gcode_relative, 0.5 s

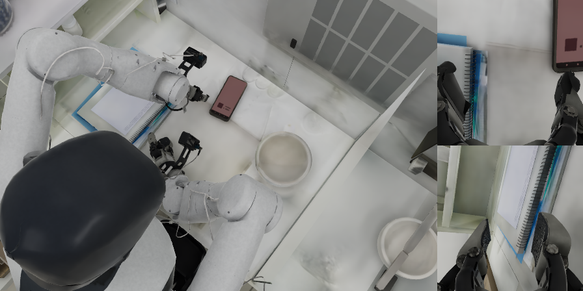R 320 194 91, 46 86 -24, 24 -38 -89, 49. L 523 215 80, 44 8 -90, 14 -99 -1, 98. Camera 133 -208 1200, 25 20 -95, 62 -78 0

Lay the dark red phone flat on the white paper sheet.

T1 G91 G1 X0.0 Y0.0 Z0.0 A0.0 B0.0 C0.0 S48.2
T2 G91 G1 X45.4 Y-42.9 Z-12.5 A0.1 B3.0 C2.7 S98.4
